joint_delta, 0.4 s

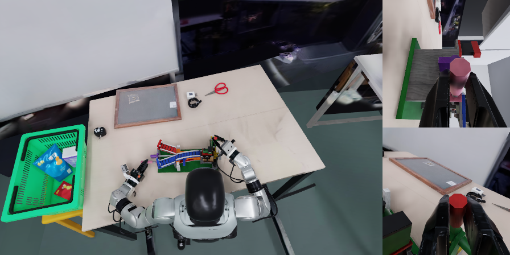R joints -12 -28 11 -17 18 9 24, 341 -60 160, 73 69 1, 66 -70 27, 15. L joints 2 42 36 34 -83 74 -44, 263 272 72, 87 -50 1, -1 0 100, 14. Camera -153 31 1095, 51 2 -86, -1 -100 -2

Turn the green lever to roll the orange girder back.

R444476479459579674493498 L500500500500500500500486
